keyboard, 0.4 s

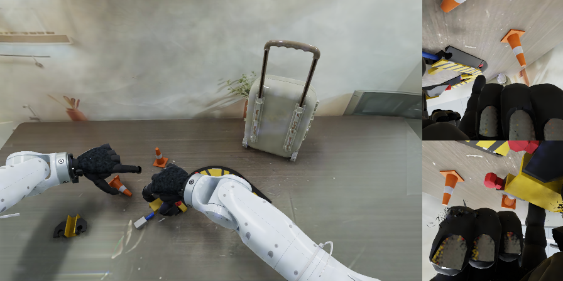R -162 613 321, -52 78 -34, 63 8 -78, 24, tips 10 -144 198, 9 -171 189, 3 -134 103, 12 -132 88, 23 -131 82. L -273 616 412, 32 94 -7, 70 -19 69, 65, tips -57 121 191, -49 198 187, -32 128 99, -19 132 92, -5 139 85. Camera 700, -2 74 67, 100 2 0

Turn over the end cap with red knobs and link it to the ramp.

R> a16 f22 w8 q2 l8 x24 L> a14 f10 w7 i1 j5 z2
